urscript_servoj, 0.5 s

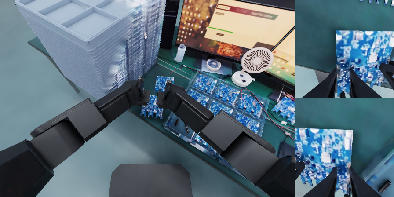R joints -25 8 47 -71 -48 -43 64, 534 -49 62, 11 22 -97, -11 -97 -23, 23. L joints 32 -11 -56 68 56 32 -64, 548 46 65, 6 -24 -97, -10 -97 23, 22. Torso joints 0. Base. Camera 216 25 677, 51 0 -86, 1 -100 0
servoj([-0.4372, 0.1429, 0.8199, -1.2467, -0.8329, -0.7527, 1.1179]) # right
rq_move(197) # right
servoj([0.5502, -0.2006, -0.9701, 1.1782, 0.9704, 0.5641, -1.1135]) # left
rq_move(198) # left
set_torso([0.000])
set_base([0.000, 0.000, 0.0000])

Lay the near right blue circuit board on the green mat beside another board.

servoj([-0.4590, 0.1209, 0.8191, -1.1882, -0.8434, -0.7242, 1.0919]) # right
rq_move(200) # right
servoj([0.5649, -0.1979, -0.9685, 1.1306, 0.9857, 0.4960, -1.0950]) # left
rq_move(199) # left
set_base([0.000, 0.000, 0.0014])
